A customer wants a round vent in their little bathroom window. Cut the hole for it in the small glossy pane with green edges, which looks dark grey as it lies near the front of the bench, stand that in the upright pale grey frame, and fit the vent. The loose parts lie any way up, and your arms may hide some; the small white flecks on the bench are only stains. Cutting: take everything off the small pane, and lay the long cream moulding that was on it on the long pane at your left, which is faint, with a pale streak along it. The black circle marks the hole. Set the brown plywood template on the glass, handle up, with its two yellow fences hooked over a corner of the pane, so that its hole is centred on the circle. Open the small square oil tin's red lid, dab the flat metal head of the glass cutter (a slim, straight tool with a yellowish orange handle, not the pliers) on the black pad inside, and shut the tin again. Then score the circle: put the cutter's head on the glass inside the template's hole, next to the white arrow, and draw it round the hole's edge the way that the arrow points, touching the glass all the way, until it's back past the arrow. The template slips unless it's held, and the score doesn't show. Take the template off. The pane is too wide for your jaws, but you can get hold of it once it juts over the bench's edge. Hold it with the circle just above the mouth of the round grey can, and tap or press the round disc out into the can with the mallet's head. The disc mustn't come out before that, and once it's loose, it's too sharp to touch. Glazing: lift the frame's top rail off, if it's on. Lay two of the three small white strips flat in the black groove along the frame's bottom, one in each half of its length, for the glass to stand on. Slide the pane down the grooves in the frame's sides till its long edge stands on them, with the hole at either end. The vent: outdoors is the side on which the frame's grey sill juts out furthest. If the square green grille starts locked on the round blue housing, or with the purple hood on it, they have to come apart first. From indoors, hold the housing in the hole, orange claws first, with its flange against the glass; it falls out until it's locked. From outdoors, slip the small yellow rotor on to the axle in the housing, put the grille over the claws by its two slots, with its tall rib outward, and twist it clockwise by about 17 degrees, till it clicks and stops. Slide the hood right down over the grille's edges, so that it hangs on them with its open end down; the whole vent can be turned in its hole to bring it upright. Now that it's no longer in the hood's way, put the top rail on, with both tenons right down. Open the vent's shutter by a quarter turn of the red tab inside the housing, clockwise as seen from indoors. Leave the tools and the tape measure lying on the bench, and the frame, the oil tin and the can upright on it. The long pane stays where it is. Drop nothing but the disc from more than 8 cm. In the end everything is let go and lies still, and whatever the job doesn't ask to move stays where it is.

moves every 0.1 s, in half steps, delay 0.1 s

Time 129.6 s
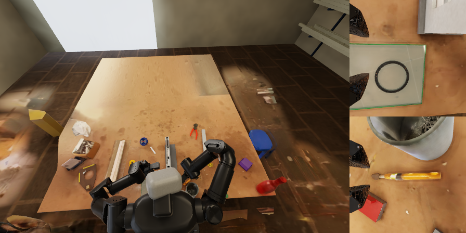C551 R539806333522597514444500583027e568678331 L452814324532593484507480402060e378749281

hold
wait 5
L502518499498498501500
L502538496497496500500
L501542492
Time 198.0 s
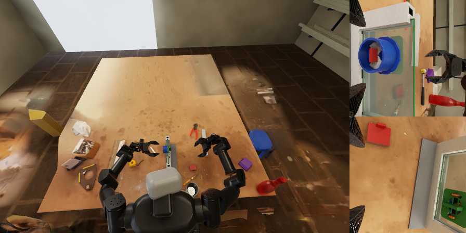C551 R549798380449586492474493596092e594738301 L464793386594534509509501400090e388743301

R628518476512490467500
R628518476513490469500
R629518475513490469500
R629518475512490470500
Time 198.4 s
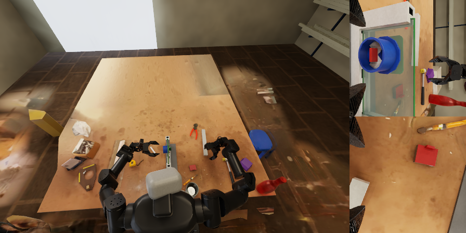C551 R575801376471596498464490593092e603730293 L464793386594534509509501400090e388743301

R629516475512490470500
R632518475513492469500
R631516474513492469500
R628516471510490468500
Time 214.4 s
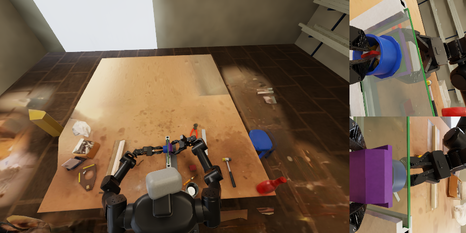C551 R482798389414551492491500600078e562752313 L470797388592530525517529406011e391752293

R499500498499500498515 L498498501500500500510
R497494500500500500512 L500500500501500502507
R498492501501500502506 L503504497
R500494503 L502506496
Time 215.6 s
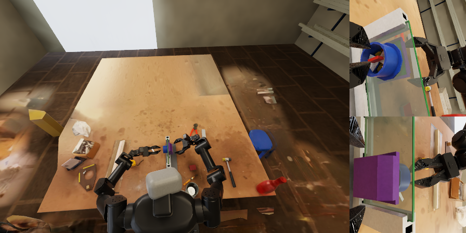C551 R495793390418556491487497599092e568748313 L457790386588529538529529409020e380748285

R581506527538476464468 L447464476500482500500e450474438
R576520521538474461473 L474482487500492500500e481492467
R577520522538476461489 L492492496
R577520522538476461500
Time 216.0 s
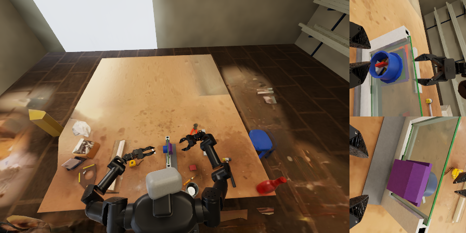C551 R512796395437578498466475591060e575742315 L451786383585530544536529411020e371744275

R575518522541474462500
R576518521541474462500
R576518521538474461500
R576518521538474461500
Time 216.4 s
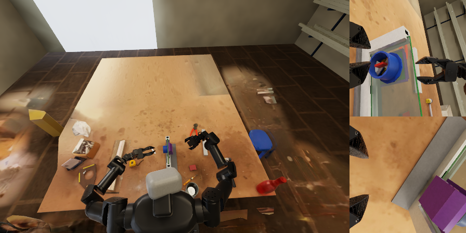C551 R528799401460591514441463572060e583738313 L451786383585530544536530411020e371744275

R575518519538474461500
R575518519538474461500e533496474
R572520516537472463500e532498469
R574520518538474464500
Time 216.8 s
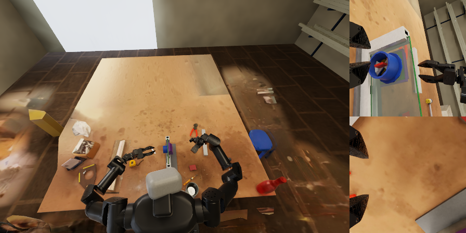C551 R543802406481592535419465547060e590735308 L451786383585530544536530411020e371744275

R576518518537474463500
R573524510535474461500
R573522513537474463500
R570524510537474463500
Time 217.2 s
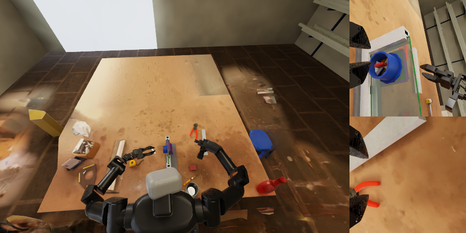C551 R560804412497580560405480522060e598733300 L451786383585530544536530411020e371744275

R570526510535474461500
R552526501524478470500
R542524497518484478500
R523514500511492488500
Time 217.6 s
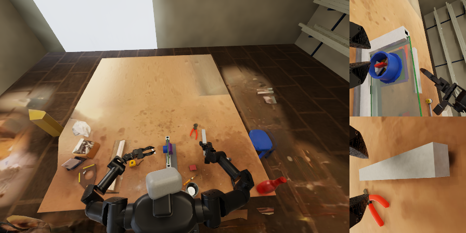C551 R572806416503564577400499504060e602732294 L451786383585530544536530411020e371744275

R507514492
R499506496
R500504497
R500504497
R500504497
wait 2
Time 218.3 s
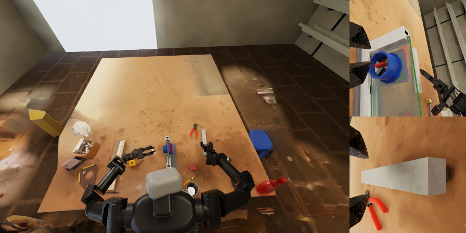C551 R573808415503564577400500504060e603732293 L451786383585530544536530411020e371744275

hold
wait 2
R500514510
R501526520
R499532524
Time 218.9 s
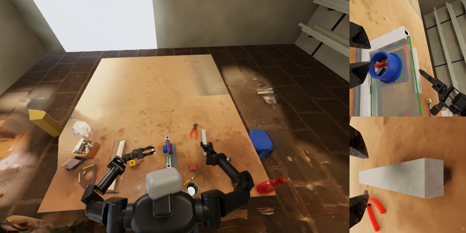C551 R573811416503564577400501503060e601734294 L451786383585530544536530411020e371744275

R500530526
R500524523
R500518518
R500512516
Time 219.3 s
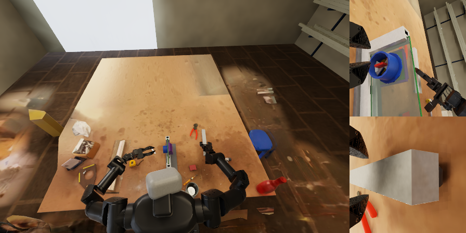C551 R573817420503564577400501503060e597737297 L451786383585530544536530411020e371744275

R499512514
R500506510498500501464
R499500506498500501464
R501496504500502500473
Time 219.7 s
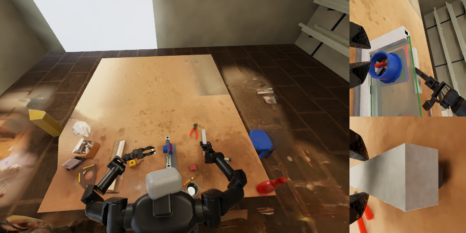C551 R573818422503564576400500503036e595738298 L451786383585530544536530411020e371744275

R500498503500502500490
R498498501500500500490
R498498501501500502490
hold
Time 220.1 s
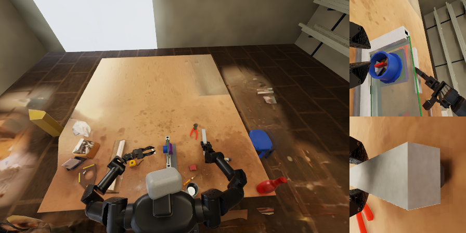C551 R573818422503564576400500503036e595738298 L451786383585530544536530411020e371744275

hold
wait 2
R498476501
R498456501
R480430498
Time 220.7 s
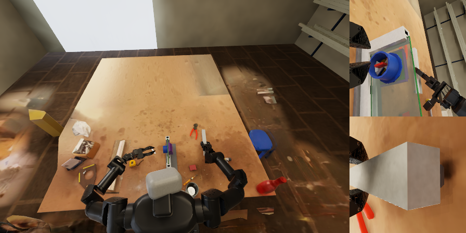C551 R573816421503565576400500504036e597737298 L451786383585530544536530411020e371744275

R461416490
R423418475503494500490
R401424464503494500490
R389430456501494502490
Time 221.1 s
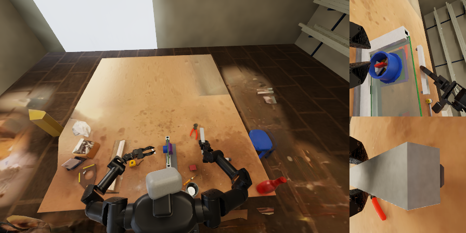C551 R560801415503565576400501503036e600733297 L451786383585530544536530411020e371744275

R390432453501494502490
R392430456503494500490
R389428459501492502490
R389428459503492503490e471528518
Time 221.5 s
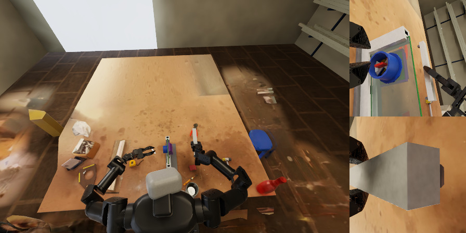C551 R538789404500566575400501500036e598735298 L451786383585530544536530411020e371744275

R392426459504494502490e461534522
R391430455
R389430456503494503490
R384438455504492502490
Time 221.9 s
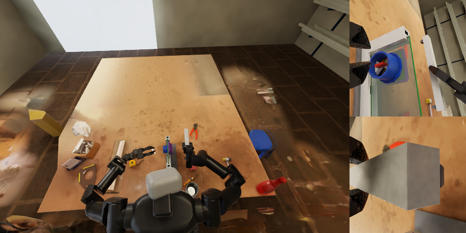C551 R517776395498565576400501497036e589741304 L451786383585530544536530411020e371744275

R381450452503494500490
R376468446501492502490
R375478447501492502490
R388492451501494502490
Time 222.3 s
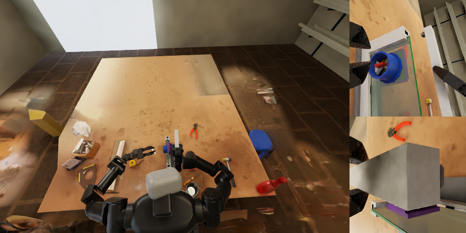C551 R494769385496565576400501494036e574747311 L451786383585530544536530411020e371744275

R398498457
R443516474
R474528490
R500522500
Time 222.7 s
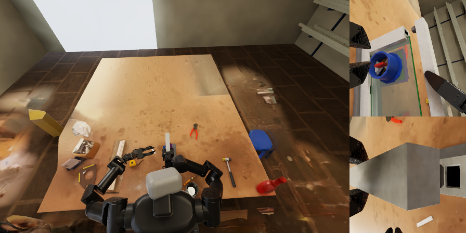C551 R480771379494564576400500492036e563751313 L451786383585530544536530411020e371744275

R499508498
hold
hold
R498502501502498499490
R497504503
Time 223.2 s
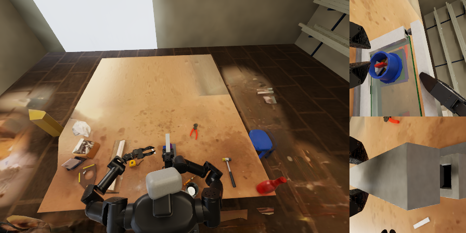C551 R480773379494564576400500492036e563752312 L451786383585530544536530411020e371744275

R498508501
R500508500
R502510499
R502510499
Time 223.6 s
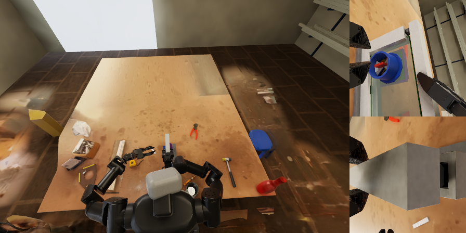C551 R480774379494564576400500491036e563752311 L451786383585530544536530411020e371744275

R501512502
R500516500
R502516499
R502518499
